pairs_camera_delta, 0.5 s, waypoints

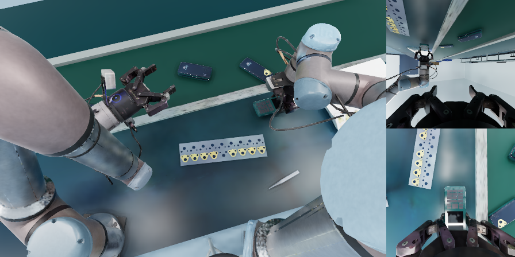R 308 -91 792, 3 39 92, -27 -88 38, 58. L -78 -146 613, 78 -59 22, -63 -70 33, 88. Camera 748, -3 -39 -92

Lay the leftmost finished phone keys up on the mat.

R: position x=+1 y=+11 z=+25 grip=+16 | L: position x=+43 y=-33 z=+12 rotation rx=+0.0 ry=+0.0 rz=+0.0 grip=-1
